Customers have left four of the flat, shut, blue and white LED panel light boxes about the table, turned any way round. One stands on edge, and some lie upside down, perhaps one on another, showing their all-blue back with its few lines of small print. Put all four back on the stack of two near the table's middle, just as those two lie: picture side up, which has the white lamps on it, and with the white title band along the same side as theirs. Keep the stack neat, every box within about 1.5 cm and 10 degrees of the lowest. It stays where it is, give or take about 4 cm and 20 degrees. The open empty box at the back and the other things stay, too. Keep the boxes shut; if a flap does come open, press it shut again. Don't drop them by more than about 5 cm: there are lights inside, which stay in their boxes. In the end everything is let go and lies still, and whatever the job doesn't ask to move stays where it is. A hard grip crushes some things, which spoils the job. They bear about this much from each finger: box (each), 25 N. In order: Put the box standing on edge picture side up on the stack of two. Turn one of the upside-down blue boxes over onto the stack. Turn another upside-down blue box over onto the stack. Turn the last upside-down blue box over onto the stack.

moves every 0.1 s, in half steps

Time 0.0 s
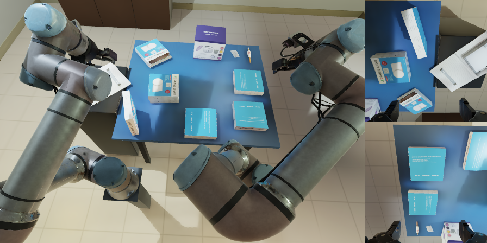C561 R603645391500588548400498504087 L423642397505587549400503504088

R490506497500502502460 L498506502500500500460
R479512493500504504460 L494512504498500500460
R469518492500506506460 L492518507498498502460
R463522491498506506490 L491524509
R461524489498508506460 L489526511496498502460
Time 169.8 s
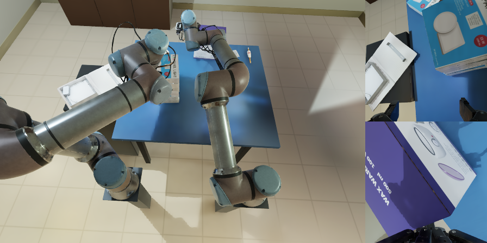C561 R521716539516578560435554446000 L453676406466589530591539487088

R504494498
R502494498
R500494498
R500494498
R500494500
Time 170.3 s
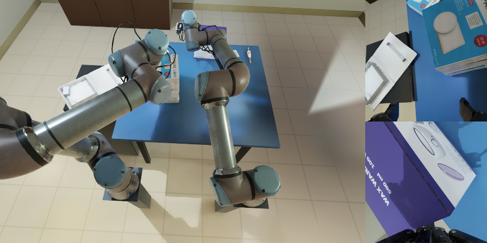C561 R522716539516578560435554446000 L453676406466589530591539487088

R500494500
hold
hold
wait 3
R490496501
R478490502
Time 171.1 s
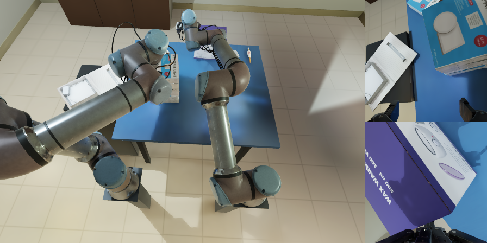C561 R522715539516578561435554447000 L453676406466589530591539487088

R475450480
R475414454
R479386431498500500540
R482356415500500502540
R483350407500500500540
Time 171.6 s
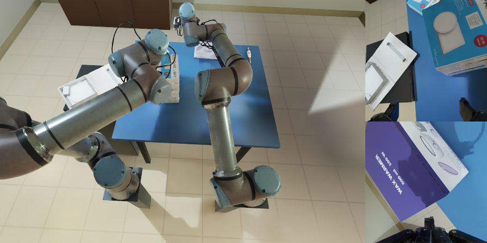C561 R518702532515578561435554447008 L453676406466589530591539487088

R483346403500500500540
R487382425500500500540
R490420449500500500540
R494456470500500500540
R497480484498500500540
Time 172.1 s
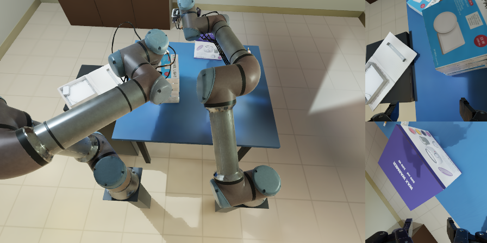C561 R517685522515578561435554447063 L453676406466589530591539487088

R497492492498500500532
R500498496498500500516
R498500498500500500508
R498500500500500500507
hold
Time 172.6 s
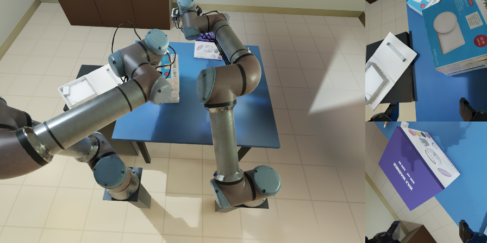C561 R516684521515578560435554447087 L453676406466589530591539487088

hold
hold
hold
hold
hold
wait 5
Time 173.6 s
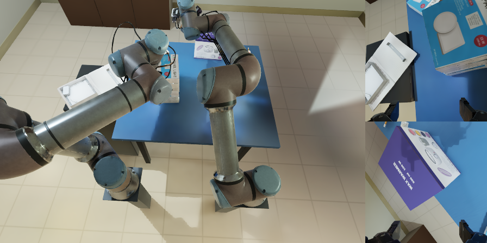C561 R516685521515578560435554447087 L453676406466589530591539487088

hold
hold
hold
hold
hold
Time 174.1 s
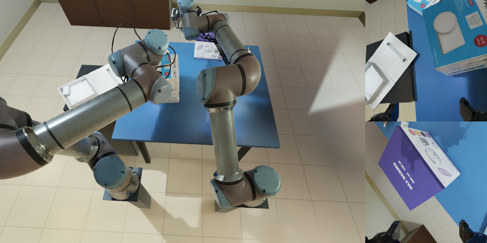C561 R516685521515578560435554447087 L453676406466589530591539487088

done
